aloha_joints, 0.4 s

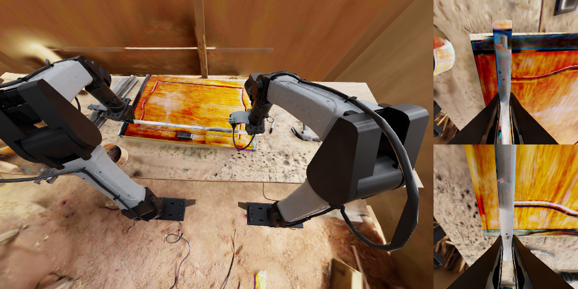R joints 16 107 82 -67 1 -70, 326 -137 90, -2 -2 -100, 100 -7 -2, 18. L joints 26 121 102 -71 -1 -60, 362 412 88, -1 0 -100, 100 -7 -1, 18. Camera 51 -4 568, 40 2 -92, 5 -100 0
[0.462, 2.113, 1.778, -1.244, -0.009, -1.044, 0.18, 0.284, 1.867, 1.434, -1.162, 0.010, -1.223, 0.18]

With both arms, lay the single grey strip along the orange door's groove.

[0.474, 2.151, 1.717, -1.146, 0.001, -1.034, 0.00, 0.291, 1.910, 1.371, -1.047, 0.005, -1.220, 0.00]
